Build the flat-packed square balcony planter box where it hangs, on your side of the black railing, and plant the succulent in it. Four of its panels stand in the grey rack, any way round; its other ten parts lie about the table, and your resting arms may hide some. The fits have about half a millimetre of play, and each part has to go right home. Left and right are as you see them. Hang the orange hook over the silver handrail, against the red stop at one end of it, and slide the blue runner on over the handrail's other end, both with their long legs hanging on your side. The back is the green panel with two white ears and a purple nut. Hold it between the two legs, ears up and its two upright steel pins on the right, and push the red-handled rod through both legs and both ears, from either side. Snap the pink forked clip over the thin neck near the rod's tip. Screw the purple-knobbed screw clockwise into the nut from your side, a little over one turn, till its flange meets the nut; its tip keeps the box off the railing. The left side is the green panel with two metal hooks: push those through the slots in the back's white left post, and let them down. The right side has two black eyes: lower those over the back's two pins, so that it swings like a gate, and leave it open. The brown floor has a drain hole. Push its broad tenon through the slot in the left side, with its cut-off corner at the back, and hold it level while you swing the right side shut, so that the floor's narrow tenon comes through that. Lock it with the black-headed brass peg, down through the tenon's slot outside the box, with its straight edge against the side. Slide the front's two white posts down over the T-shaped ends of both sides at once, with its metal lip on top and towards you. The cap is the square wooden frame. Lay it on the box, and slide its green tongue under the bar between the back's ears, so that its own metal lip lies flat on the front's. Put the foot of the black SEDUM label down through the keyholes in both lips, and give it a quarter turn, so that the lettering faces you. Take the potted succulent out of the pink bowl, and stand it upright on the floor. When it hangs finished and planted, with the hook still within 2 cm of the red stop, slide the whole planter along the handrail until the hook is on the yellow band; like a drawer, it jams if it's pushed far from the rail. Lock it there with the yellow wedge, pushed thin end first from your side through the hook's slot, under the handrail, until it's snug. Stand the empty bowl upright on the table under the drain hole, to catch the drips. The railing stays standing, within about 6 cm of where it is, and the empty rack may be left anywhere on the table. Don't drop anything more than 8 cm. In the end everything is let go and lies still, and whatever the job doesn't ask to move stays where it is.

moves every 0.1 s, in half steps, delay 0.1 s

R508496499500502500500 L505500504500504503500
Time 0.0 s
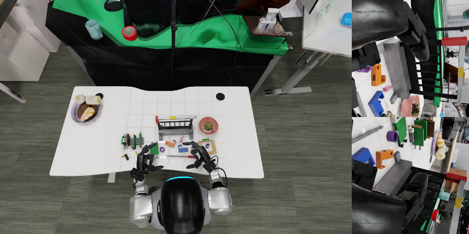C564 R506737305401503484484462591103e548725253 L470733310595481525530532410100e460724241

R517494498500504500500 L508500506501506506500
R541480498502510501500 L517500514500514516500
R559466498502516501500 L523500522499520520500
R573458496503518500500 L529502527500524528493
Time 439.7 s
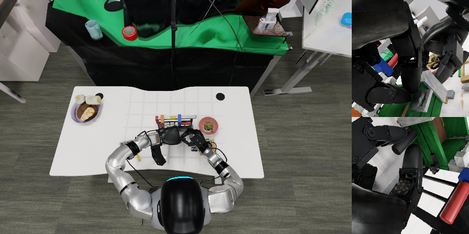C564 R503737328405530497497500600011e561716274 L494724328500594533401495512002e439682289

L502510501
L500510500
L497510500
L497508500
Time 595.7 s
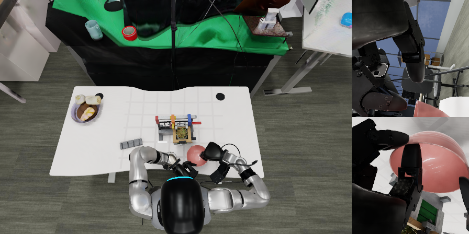C564 R541746304497600496406499533001e579698261 L519739290582541540477460589026e462688297

L515512507500500500495
L520514514500500500493
L519512518501500498495
L516508518
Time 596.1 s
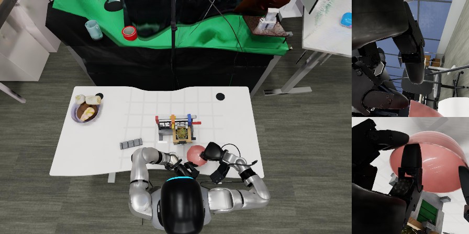C564 R541746304497600496406499533001e579698261 L522741291582542538478461589021e464690297

L514508517
L510504513
L511504512
L512504510
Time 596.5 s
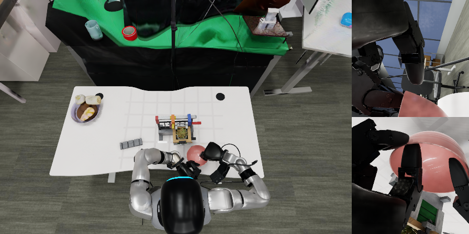C564 R541746304497600496406499533001e579698261 L524743292583541538478461589020e466692296

L515506510
L509502511502498501482
L505500509502498501482
L501498506502498501490
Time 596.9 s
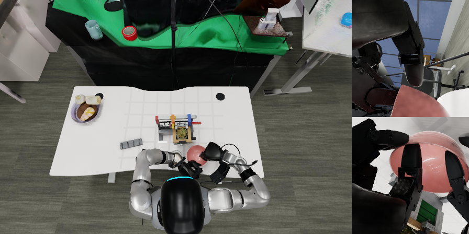C564 R541746304497600495406499533001e579698261 L526743293583541539477461589008e467694296

hold
hold
hold
hold
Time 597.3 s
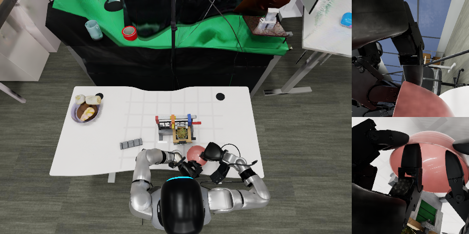C564 R541746304497600496406499533001e579698261 L526743294582541540477460589004e467693296

hold
hold
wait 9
R500500500500500500514
R500500500500500500514
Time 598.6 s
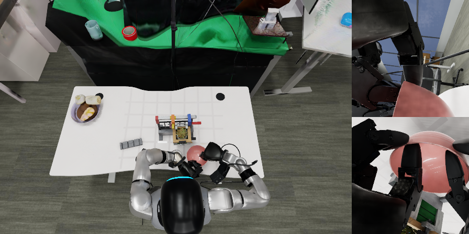C564 R541746304497600496406499533002e579698261 L526743294582541540477460589004e467693296

R500500500500500500512
R498502496497498500508 L502498504
R498502496497498500507 L502498504
R498502496497500500506 L502498504
